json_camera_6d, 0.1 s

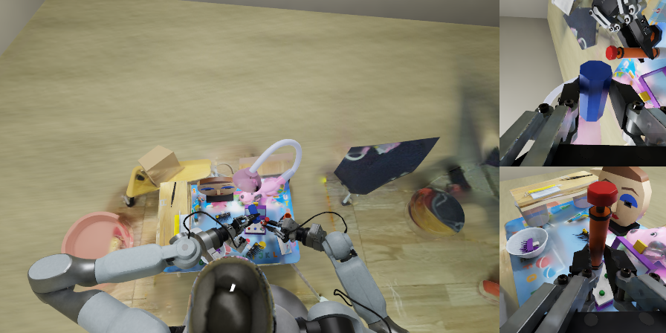R 59 230 1152, -85 -16 50, 42 -77 47, 14. L 23 188 1059, 74 -27 62, -33 65 69, 28. Camera 1288, -1 -47 -88
{"right": {"position": [0.059, 0.230, 1.152], "rotation": [-0.313, -0.613, -0.726, 0.425, -0.773, 0.471], "gripper": 0.014}, "left": {"position": [0.023, 0.188, 1.059], "rotation": [0.585, 0.713, -0.388, -0.333, 0.647, 0.686], "gripper": 0.028}}

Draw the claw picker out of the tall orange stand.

{"right": {"position": [0.047, 0.235, 1.184], "rotation": [-0.398, -0.578, -0.712, 0.403, -0.808, 0.430], "gripper": 0.000}, "left": {"position": [0.023, 0.188, 1.059], "rotation": [0.584, 0.713, -0.388, -0.333, 0.646, 0.687], "gripper": 0.000}}
